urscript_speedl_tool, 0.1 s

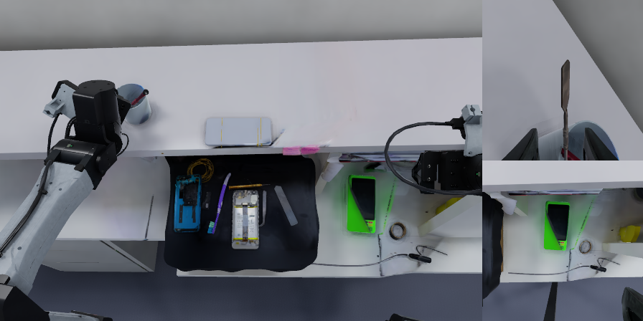R 349 549 259, -1 89 45, 100 2 -2, 98. L -310 587 457, -32 45 83, 55 -63 55, 32. Camera 1014, -2 89 46, 100 2 0

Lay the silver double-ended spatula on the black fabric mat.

speedl(in_tool([0.000, 0.000, 0.000, 0.00, 0.00, 0.00]), a=5) # right
rq_move(0) # right
speedl(in_tool([0.001, 0.003, -0.007, -0.02, -0.01, 0.01]), a=5) # left
rq_move(175) # left
